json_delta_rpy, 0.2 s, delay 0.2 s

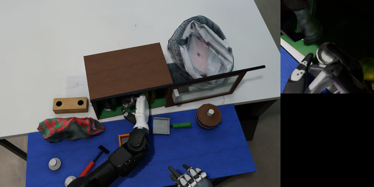R 280 -72 159, 39 91 -18, 13 14 98, 59, tips -75 78 153, -81 151 162, -83 101 130, -110 121 131, -97 103 84. L 581 34 38, 46 42 -78, 68 -73 0, 58, tips 66 86 156, 70 160 161, 74 111 130, 101 133 132, 88 112 84. Camera 140 38 957, 46 -5 -89, -11 -99 0

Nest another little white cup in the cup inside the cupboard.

{"right": {"grip": 0.76}, "left": {"position": {"x": -20.8, "y": 11.5, "z": 9.7}, "rotation": {"roll": -1.7, "pitch": 3.9, "yaw": -0.4}, "grip": 0.47, "thumb": {"thumb_x": 0.0, "thumb_y": 1.3, "thumb_z": -0.2}, "index": {"index_x": 0.0, "index_y": -2.9, "index_z": 0.0}}}
